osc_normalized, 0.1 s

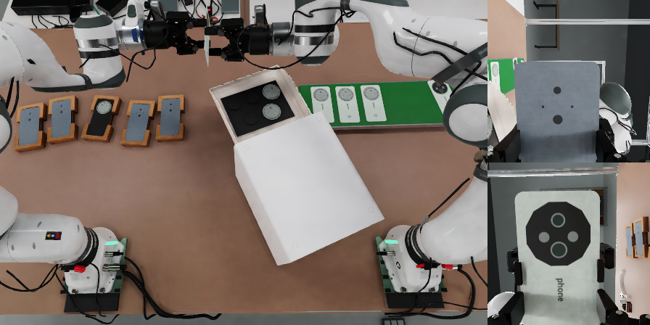R 527 111 402, -1 100 0, -1 0 -100, 73. L 556 116 401, 1 -100 0, 0 0 100, 73. Camera -76 3 1047, 35 2 -94, -1 -100 -2

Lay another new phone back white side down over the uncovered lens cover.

[0.000, 0.000, 0.000, 0.000, 0.000, 0.000, -0.48, 0.000, 0.000, 0.000, 0.000, 0.000, 0.000, -0.45]
